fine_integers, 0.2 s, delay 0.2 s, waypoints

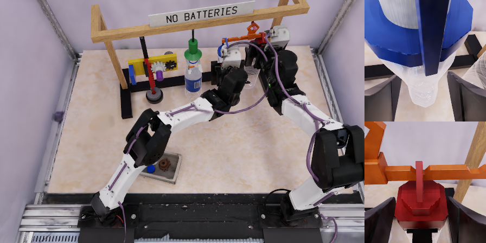R 511 -214 280, 99 15 -1, 15 -99 -1, 68. L 495 -111 191, 99 -1 -14, 0 -100 6, 61. Camera -157 16 960, 49 4 -87, 1 -100 -4
51055,-21429,27985,-21496,-1550,-21269,6780,49529,-11081,19102,23448,612,20282,6124

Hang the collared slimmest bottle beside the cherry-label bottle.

51004,-21449,27496,-21715,-1617,-21073,7040,49464,-11045,19004,23434,521,20304,6400
